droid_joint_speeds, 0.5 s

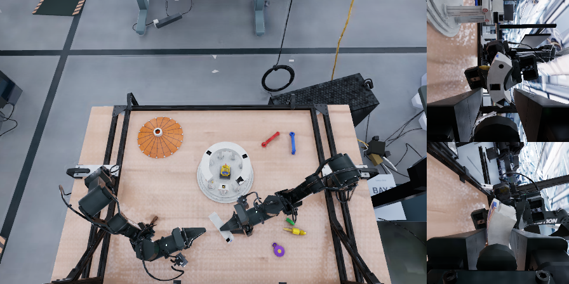R joints 22 117 37 73 -2 105, -185 -15 120, -40 91 -12, 18 20 96, 29. L joints -46 127 46 82 -69 93, -186 62 122, 39 -92 0, -2 -1 100, 40. Camera -265 1 1040, 41 3 -91, 1 -100 -2

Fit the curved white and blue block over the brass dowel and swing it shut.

[0.00, 0.04, 0.02, 0.06, 0.00, 0.02, 1.00, 0.03, 0.04, 0.07, 0.00, 0.01, 0.05, 0.48]
